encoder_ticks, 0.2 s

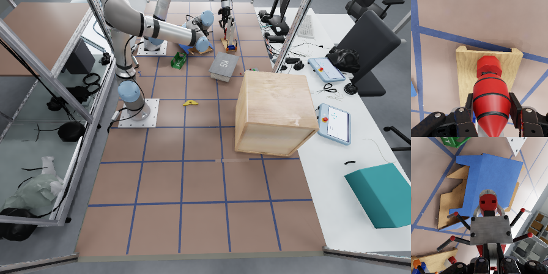R joints 112 -76 102 -133 -42 -186, 435 164 280, -11 77 -63, -54 48 69, 11. L joints -60 -121 -90 -65 63 -75, 670 463 96, 14 -44 -89, 96 28 2, 45. Camera 421 -1124 993, 3 49 -87, 100 -3 2
3328,1186,3205,536,1573,-63,11,1365,667,1022,1313,2762,1198,45

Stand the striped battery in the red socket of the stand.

3328,1186,3205,536,1573,-63,0,1365,663,1019,1318,2762,1198,4
